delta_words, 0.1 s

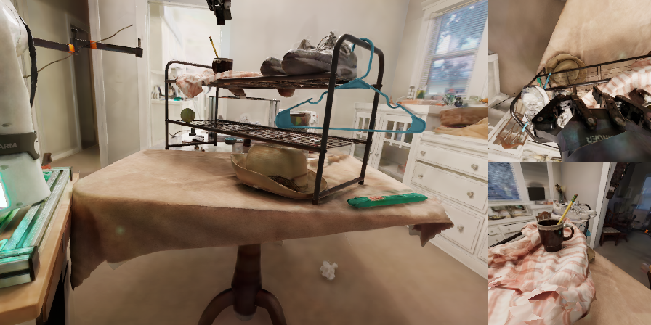R -70 -218 763, 22 97 4, -49 8 87, 40. Camera 247, 1 23 97, 100 -6 0

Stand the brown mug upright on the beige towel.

R left 6 up 14 away 41 cw 1 tipleft 2 close 1
